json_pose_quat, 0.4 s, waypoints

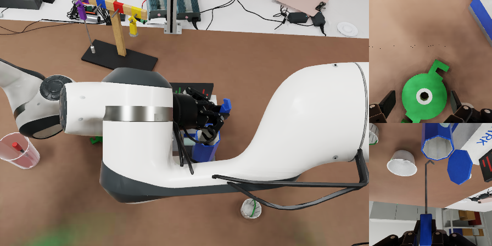R 338 -114 326, 35 -77 -53, 91 42 -2, 20. L 431 227 16, 19 -11 -98, -47 -88 0, 84. Camera 12 5 848, 49 -5 -87, 1 -100 7
{"right": {"position": [0.338, -0.114, 0.326], "rotation": [0.405, 0.468, 0.739, -0.266], "gripper": 0.020}, "left": {"position": [0.431, 0.227, 0.016], "rotation": [0.028, 0.964, -0.241, 0.107], "gripper": 0.084}}

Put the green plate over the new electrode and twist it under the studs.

{"right": {"position": [0.329, -0.115, 0.214], "rotation": [0.408, 0.483, 0.731, -0.256], "gripper": 0.000}, "left": {"position": [0.430, 0.228, 0.017], "rotation": [0.027, 0.964, -0.241, 0.107]}}
